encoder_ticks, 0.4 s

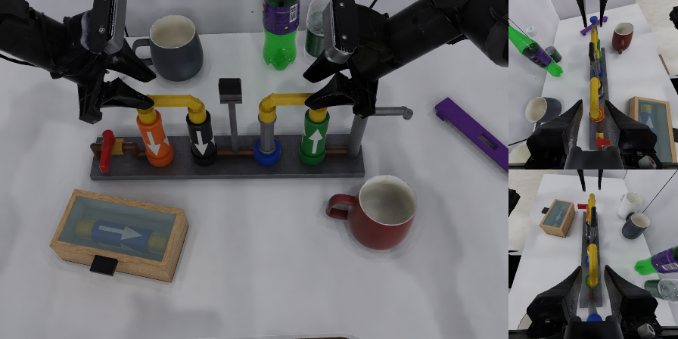R joints 13 119 -96 46 67 -99, 417 -76 184, 4 69 -72, 100 3 7, 36. L joints -3 109 -86 -45 66 108, 411 152 188, 13 -65 -75, -99 -2 -15, 34. Camera -23 -13 719, 50 3 -86, 2 -100 -2
2196,3401,957,2573,2808,919,36,2015,3293,1067,1538,2798,3276,34

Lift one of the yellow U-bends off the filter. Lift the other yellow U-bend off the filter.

2223,3422,971,2591,2764,906,36,1981,3312,1092,1522,2744,3286,36
